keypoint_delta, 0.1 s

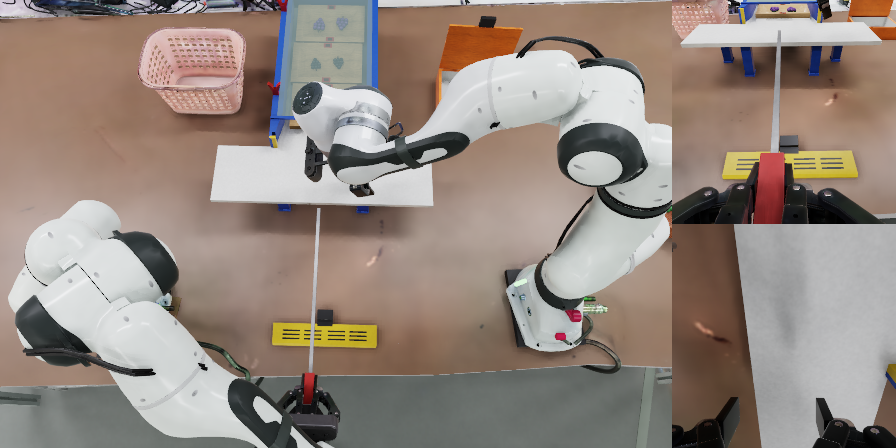R 68 1068 549, 38 93 -1, 4 0 100, 66. L -69 1069 78, 3 57 82, 100 0 -4, 21. Camera 1267, -1 93 38, 100 1 0

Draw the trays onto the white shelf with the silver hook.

R500500500500500504500500495 L500474507477502500519501498
